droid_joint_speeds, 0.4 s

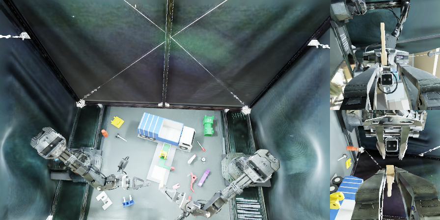R joints 40 6 25 -101 65 25, -144 -4 283, 37 92 -8, -9 12 99, 11. L joints -36 -10 51 -50 -58 -49, -123 59 286, 8 -99 7, -8 6 99, 28. Camera -218 11 1257, 44 -2 -90, 3 -100 3

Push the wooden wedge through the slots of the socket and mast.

[-0.04, -0.18, 0.06, 0.44, -0.09, -0.89, 1.00, 0.29, -0.54, 0.26, 0.13, 0.86, 0.54, 0.55]
